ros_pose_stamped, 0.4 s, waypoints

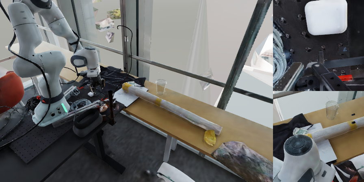R 289 -54 146, -6 -9 -99, 100 -8 -5, 58. Camera -316 -898 906, 63 49 -60, 61 -79 0
pose: {position: {x: 0.2888, y: -0.0541, z: 0.1460}, orientation: {x: 0.732, y: 0.679, z: -0.055, w: 0.013}}
gripper: {position: 0.0581}

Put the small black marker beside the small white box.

pose: {position: {x: 0.2623, y: -0.0481, z: 0.1296}, orientation: {x: 0.732, y: 0.681, z: -0.039, w: -0.001}}
gripper: {position: 0.0477}
